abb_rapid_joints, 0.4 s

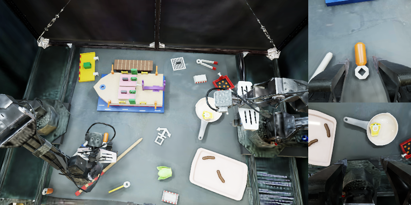R joints -5 -39 34 1 83 -4, 13 -276 233, 1 17 -99, 100 1 1, 57. L joints -40 21 32 36 71 -150, -70 201 16, 70 -5 -71, -7 -100 -1, 40. Camera -208 -18 899, 35 2 -94, 6 -100 0
T_ROB_R: MoveAbsJ [-5.2,-38.6,34.5,0.8,83.2,-4.3], vmax, fine, tool0;
T_ROB_R: g_MoveTo 57.1;
T_ROB_L: MoveAbsJ [-40.1,21.2,31.5,36.4,71.2,-149.6], vmax, fine, tool0;
T_ROB_L: g_MoveTo 39.9;

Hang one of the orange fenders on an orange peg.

T_ROB_R: g_MoveTo 57.9;
T_ROB_L: MoveAbsJ [-39.7,21.3,31.7,36.5,70.9,-149.3], vmax, fine, tool0;
T_ROB_L: g_MoveTo 40.5;
